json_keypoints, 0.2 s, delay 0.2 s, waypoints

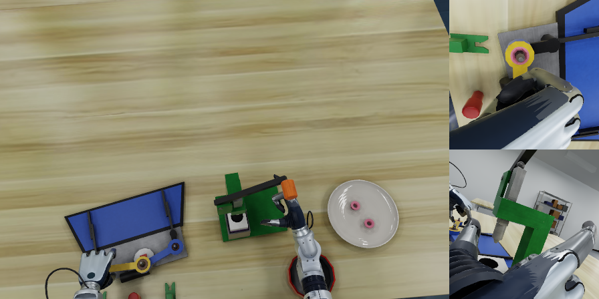R 335 -50 172, 18 94 28, 90 -27 34, 92, tips 24 40 136, 26 154 125, -1 78 86, -15 79 84, -29 84 78. L 219 342 71, 9 -11 -99, 99 8 8, 33, tips -6 76 134, -9 123 133, 4 82 83, 18 84 81, 32 88 73. Camera 71 45 1030, 43 0 -90, -5 -100 -2
{"right": {"points": [313.9, -163.1, 137.7, 284.9, -34.8, 153.0, 385.9, -65.4, 190.5], "thumb": [23.8, 39.7, 136.0], "index": [26.1, 153.9, 124.6], "middle": [-0.6, 77.9, 85.7], "ring": [-15.0, 79.4, 84.0], "little": [-29.4, 83.9, 77.8]}, "left": {"points": [208.2, 354.3, 189.8, 244.8, 343.7, 73.0, 192.3, 339.4, 68.9], "thumb": [-6.1, 76.4, 133.5], "index": [-9.0, 122.6, 132.7], "middle": [3.8, 81.7, 83.3], "ring": [18.0, 83.7, 80.8], "little": [31.9, 88.1, 73.4]}}

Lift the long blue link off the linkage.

{"right": {"points": [313.9, -163.4, 137.8, 285.1, -35.1, 153.2, 386.0, -65.8, 190.8]}, "left": {"points": [207.9, 352.5, 178.2, 242.3, 343.8, 60.6, 190.8, 339.4, 57.3], "thumb": [-6.0, 76.7, 133.5], "index": [-8.9, 122.1, 132.7]}}
